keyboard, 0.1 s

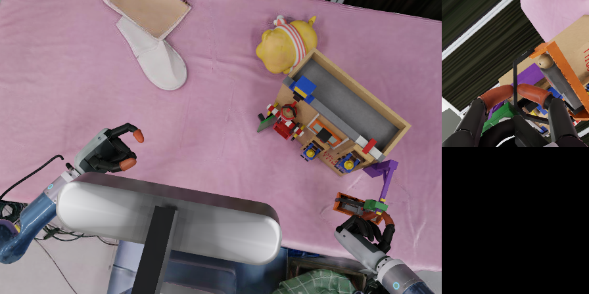R 338 871 26, 44 14 89, -58 80 16, 4, tips 28 109 104, 23 114 135, 4 69 73, -14 77 67, -32 79 67. L -170 800 143, 90 -42 -9, 23 30 93, 38, tips -17 91 122, -3 124 150, 7 71 81, 25 77 72, 45 80 77. Camera 1111, 0 98 18, 100 0 0

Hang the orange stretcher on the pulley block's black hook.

R> x4 L> z3
